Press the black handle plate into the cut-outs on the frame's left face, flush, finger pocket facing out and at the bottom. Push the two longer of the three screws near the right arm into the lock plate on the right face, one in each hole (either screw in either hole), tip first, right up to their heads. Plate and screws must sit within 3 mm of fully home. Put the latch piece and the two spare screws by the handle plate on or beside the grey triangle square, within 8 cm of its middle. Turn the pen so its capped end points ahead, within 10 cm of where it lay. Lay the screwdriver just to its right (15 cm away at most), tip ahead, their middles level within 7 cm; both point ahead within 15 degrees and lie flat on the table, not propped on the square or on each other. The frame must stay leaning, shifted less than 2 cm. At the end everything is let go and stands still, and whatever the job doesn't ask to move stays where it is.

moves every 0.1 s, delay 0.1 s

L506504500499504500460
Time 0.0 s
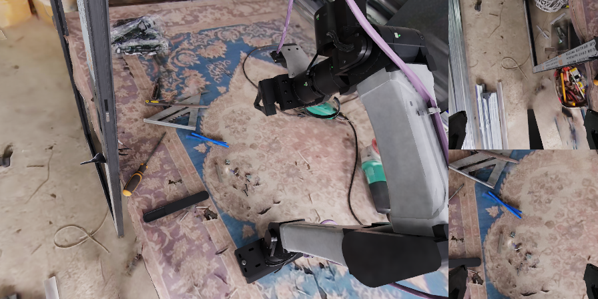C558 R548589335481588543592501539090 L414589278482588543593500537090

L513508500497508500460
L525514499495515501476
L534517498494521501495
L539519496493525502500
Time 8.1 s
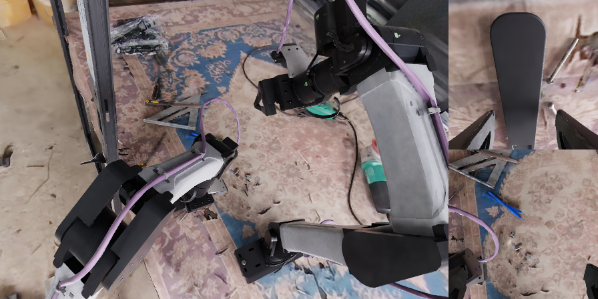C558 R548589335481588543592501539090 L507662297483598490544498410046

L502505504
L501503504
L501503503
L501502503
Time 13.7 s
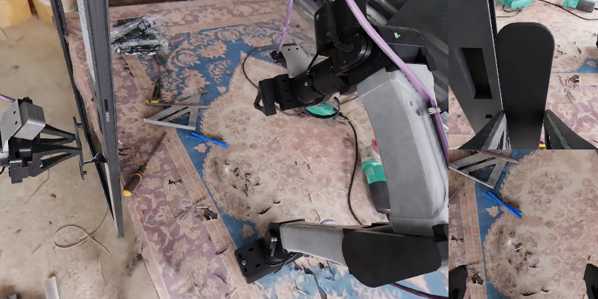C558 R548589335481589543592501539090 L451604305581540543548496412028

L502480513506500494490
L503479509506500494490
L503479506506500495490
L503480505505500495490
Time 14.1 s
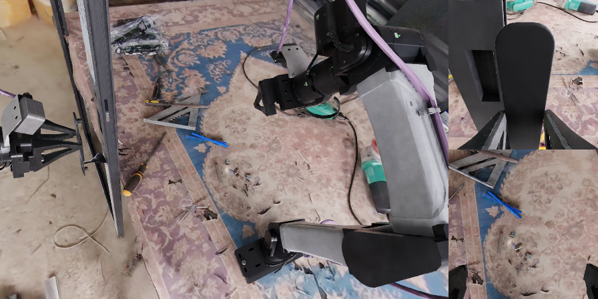C558 R548589335481589543592501539090 L450604307582539543548496412028

L503480505505500495490
L503481505505500495490
L504481504505500495490
L504480504505500495490
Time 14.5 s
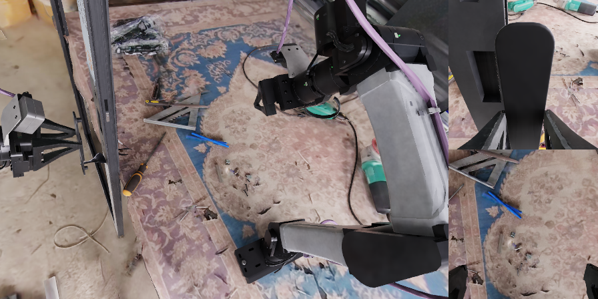C558 R548589335481589543592501539090 L450604307582538543548496412028

L504480504505500495490
L503480504505500495490
L503481504505500495490
L503481504505500495490
L504481504505500496490
L504481504505500496490
L503481504505500496490
L504481503505500496490
L503481503505500496490
L503481503505500496490
L503481503505500496490
L503481503505500496490
L503481503505500496490
L503482503504500496490
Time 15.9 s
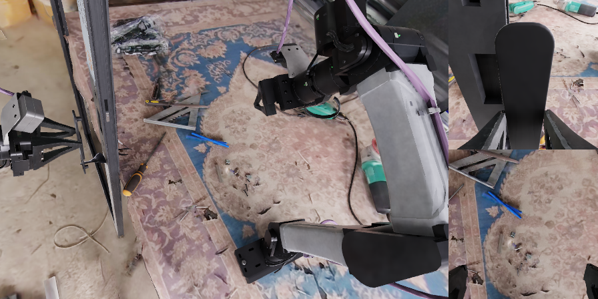C558 R548589335481589543592501539090 L450603308582537544548497412028

L503487501503500496490
L503492499
L503495498
L503496498
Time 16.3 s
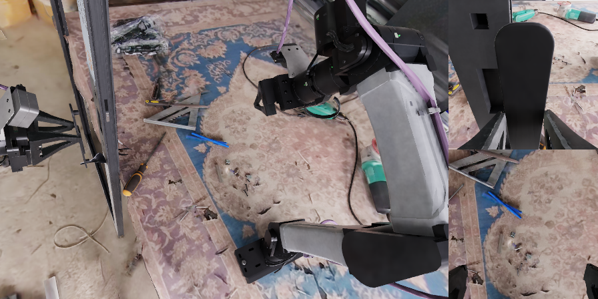C558 R548589335481589543592501539090 L450600309583534545548499412028

L502497498
L502497498
L500497503
L497497508
L492497517
L489499522
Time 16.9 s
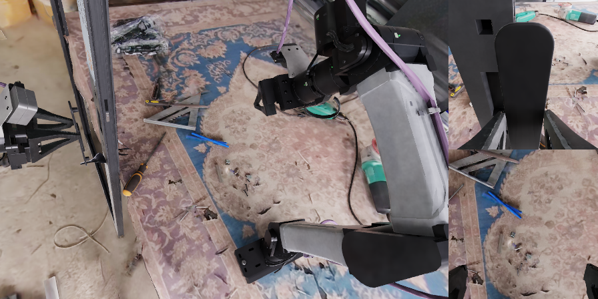C558 R548589335481589543592501539090 L450598310583533545548500412028

L491501518
L500502513
L507502510
L508501508
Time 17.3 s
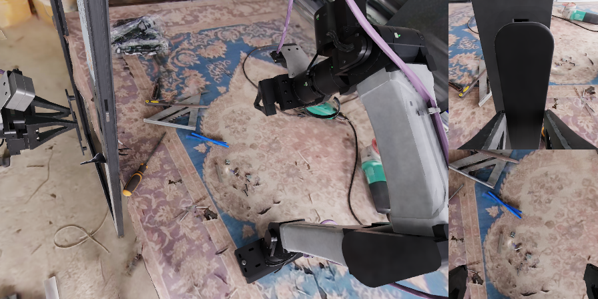C558 R548589335481589543592501539090 L447599316583533545548499412028

L508502508
L506502507
L508503506
L509503504
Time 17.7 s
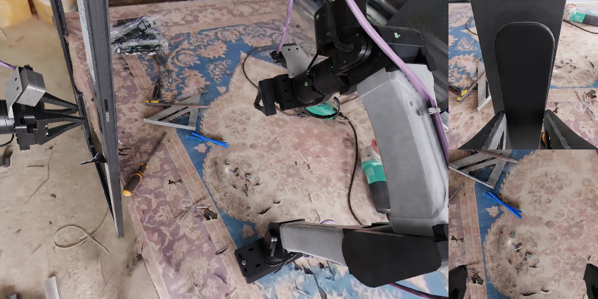C558 R548589335481589543592501539090 L450599319583533544548498412028

L506501502
L506499502
L506497502503498502490
L506497500502499502490
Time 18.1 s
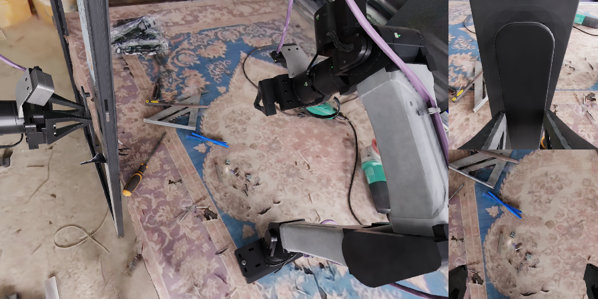C558 R548589335481589543592501539090 L452601320584532544548495412028

L504496499502499502490
L501496500502499502490
L500497499502499502490
L501497498502499502490
